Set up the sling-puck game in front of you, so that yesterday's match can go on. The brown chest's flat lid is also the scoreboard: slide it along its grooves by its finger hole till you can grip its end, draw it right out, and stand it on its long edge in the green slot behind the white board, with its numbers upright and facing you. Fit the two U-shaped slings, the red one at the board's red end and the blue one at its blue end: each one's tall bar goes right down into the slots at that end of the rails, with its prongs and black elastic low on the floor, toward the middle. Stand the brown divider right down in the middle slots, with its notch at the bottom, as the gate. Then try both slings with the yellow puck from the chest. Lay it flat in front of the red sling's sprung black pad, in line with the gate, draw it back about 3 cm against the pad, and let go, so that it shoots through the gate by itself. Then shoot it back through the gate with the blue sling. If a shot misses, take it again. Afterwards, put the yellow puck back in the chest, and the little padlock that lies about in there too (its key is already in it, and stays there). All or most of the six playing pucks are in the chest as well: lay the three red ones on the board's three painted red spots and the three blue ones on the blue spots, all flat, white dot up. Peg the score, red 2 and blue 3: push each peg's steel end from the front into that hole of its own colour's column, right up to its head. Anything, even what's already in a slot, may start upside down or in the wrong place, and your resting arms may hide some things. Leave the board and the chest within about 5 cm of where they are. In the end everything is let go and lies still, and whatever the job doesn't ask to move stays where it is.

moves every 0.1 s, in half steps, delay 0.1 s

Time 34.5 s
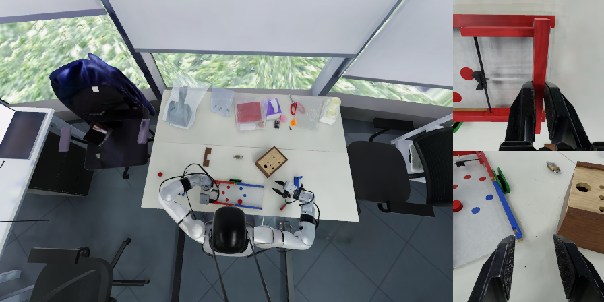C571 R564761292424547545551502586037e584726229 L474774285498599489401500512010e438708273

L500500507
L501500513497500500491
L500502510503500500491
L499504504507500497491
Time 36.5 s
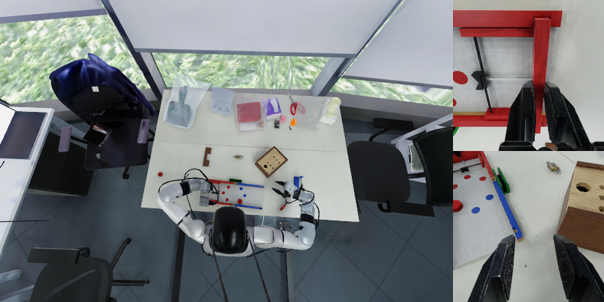C571 R564761292424547545552502586037e584726229 L474778285500600500401500513010e436710271

hold
hold
L500502500500500500514
L500502500500500500512
L500500500500500500509
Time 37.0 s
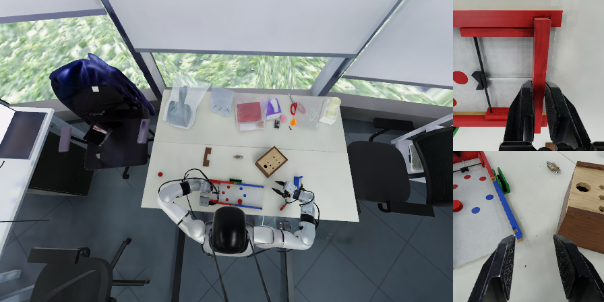C571 R564761292424547545552502586037e584726229 L474779285500600500401500513020e436710271

hold
hold
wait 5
R514478498494512505513 L500482500
R529456493488524511513 L498464499
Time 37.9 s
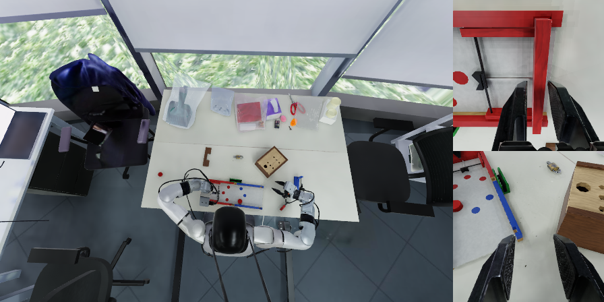C571 R565761291425548545553504585042e584723228 L474778286500600501401500513020e436709271

R543440494484534506507 L517458504496492495517
R549432500486536500500 L535462510494486491517
R554436504488534489500 L556476517492474484511
R558440504490534483500 L564484523491466479500
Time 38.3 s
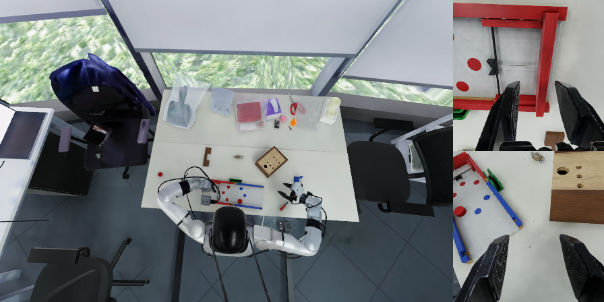C571 R575753287438558553572515568049e584713223 L479772287505600498400505504037e437708272

R563448505492532477500 L563486525488462475500
R565458502491530471500 L560486523488462472500
R568472497489532468500 L554482521486462471500
R569482492489534468500 L551480518485462472500
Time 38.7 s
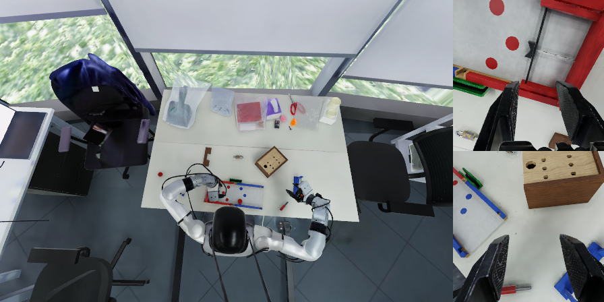C571 R584747287454568557582509556049e583709221 L488771290518598494403517483037e439709274

R567494491490536469500 L543476518485462472500
R566504490489538470500 L541476519485464472500
R561516486490540473500 L535474520485464472500
R559526485488542475500 L529474521485462472500
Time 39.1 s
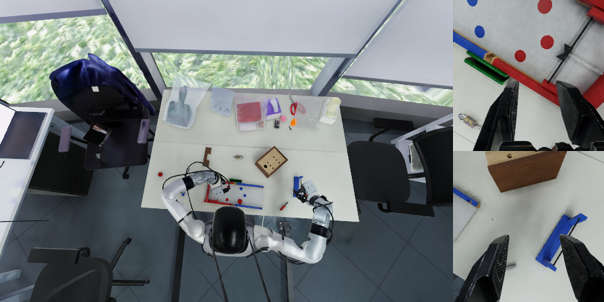C571 R594748286478578558593498537049e583707219 L494768293534593490412528461037e439710274

R552538485489544480500 L525474520485462472500
R546550483489546488500 L519474521484462474500
R531564483490548498500 L515474520484462474500
R523574482489548505500 L512474521484462474500
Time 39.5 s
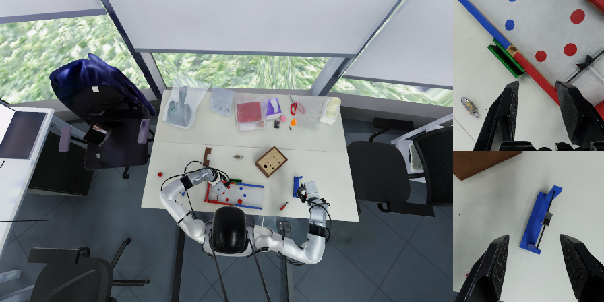C571 R601755284501583556599490513049e583709219 L497765296549587491428534440037e437711273

R509586480488546514500 L505474521486462475500
R503590482489542516500 L501476520486464475500
R504566483491530513500 L501480516491476481500e485512487
R505558493493520510500e504524515 L499482512489476480500e486512485
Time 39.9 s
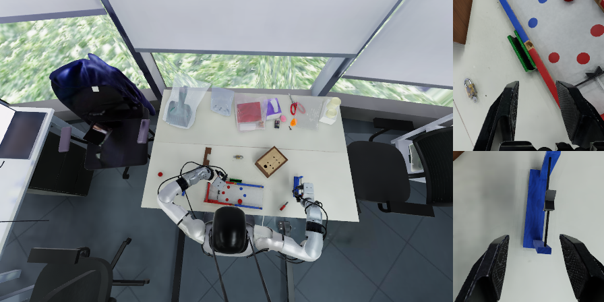C571 R601768283506586550600499491049e583712221 L496763298561579494447535423037e435712270

R507556505497514505500e505528521 L496478517489472480500
R506544502496510502500 L489476516486466478500
R507530490494506501500 L482480515484464477500
R507512490 L479482509484464474500
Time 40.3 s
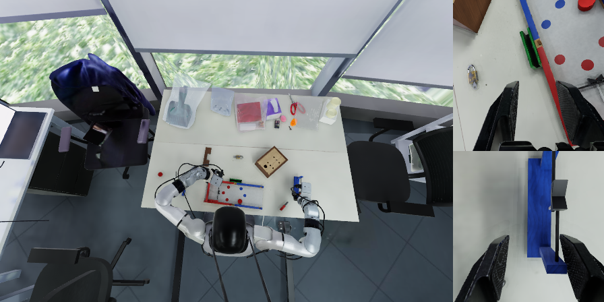C571 R601775283506587549599501486049e584715223 L493761300569573500466532412037e431713266

R507502497 L473482510486462475500
R504500501 L471482507486464475500
R504498501 L468484504484464477500
R504500501 L459488503484464477500
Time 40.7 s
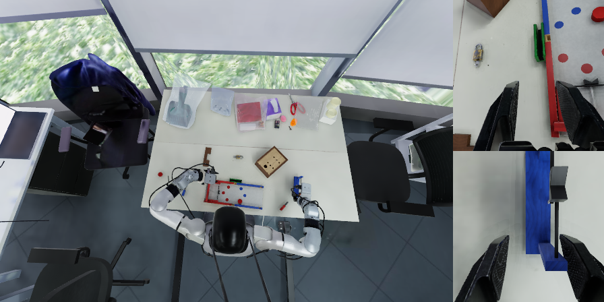C571 R601776283506587548599502485049e584715223 L487760301576565510492525404037e427712260

R504498501 L457490499484464477500
R504498501 L447492495484464477500
R504498501 L444494493484464477500
R504498501 L439496489484466477500
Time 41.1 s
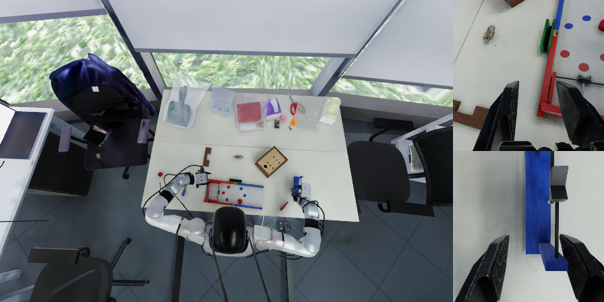C571 R601776283506587548599502485049e584715223 L476760300579556523519513403037e424710252

R504500501 L442498489488470479500
R504500501 L448498490490474483500
R506500499 L458500490494480488500
R506500499 L466500493495484489500
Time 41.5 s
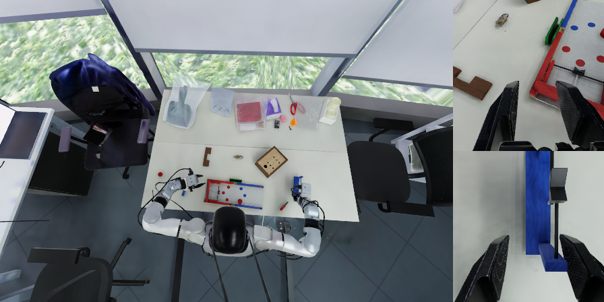C571 R601775283506587549599502485049e584715223 L468761298580551530532505406037e423709248

L470500494496486492500
L475500494497488493500
L476500496498490496500
L479500495498492496500
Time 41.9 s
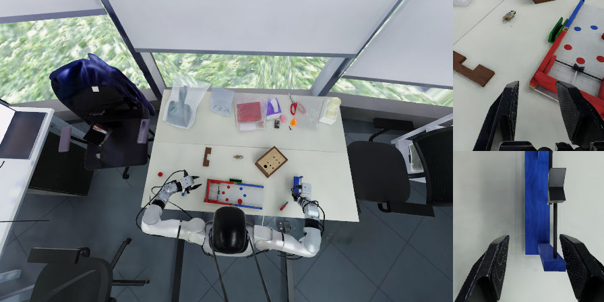C571 R601775283506587549599502485049e584715223 L464761297580549534538502408037e423708246

L479500495498492496500
L479502495496492495500
L481502496498492496500
L487500498498494499500
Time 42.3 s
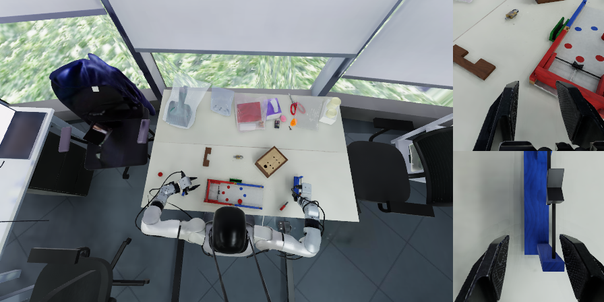C571 R601775283506587549599502485049e584715223 L462761296580548536541500409037e423708245

L491500499
L493500500
L496500499
L496500499
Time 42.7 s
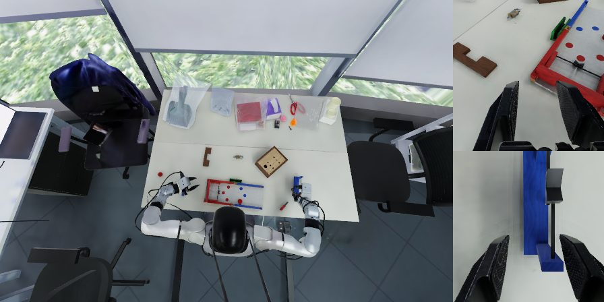C571 R601775283506587549599501485049e584715224 L461761296580548537542500409037e423708245

L496500499
L494500501
L494500501
L496500499
L496500499
L496500499
L494500501
L496500499
L496500499
L496500499
L496500499
L496500499
L496500499
L496500499
L496500499
L496500499
L496500499
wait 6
R503512507
R505520513
R508524510497500498500
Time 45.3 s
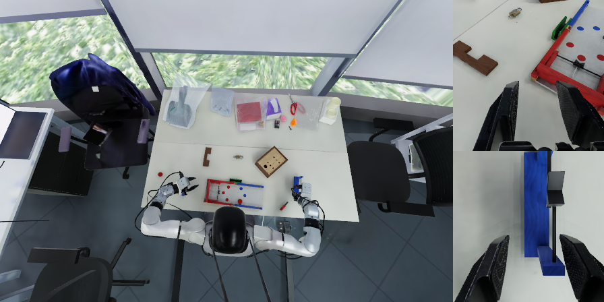C571 R601776285506586550599502485049e584716225 L461761296579548537543499410037e423708245

R507522505
R507522500
R506520502
R504516501
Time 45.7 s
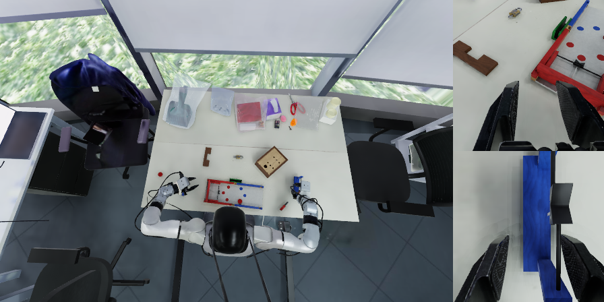C571 R602780287506587549599501485049e584718227 L461761296579548537543499410037e423708245

R502514501
R503514502
R502514504
R503510500
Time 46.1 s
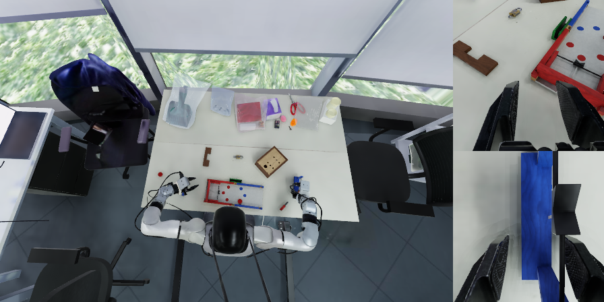C571 R602782288506587549599501485049e584720228 L461761296579548537543499410037e423708245

R501504498
hold
hold
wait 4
R501502498500500500460
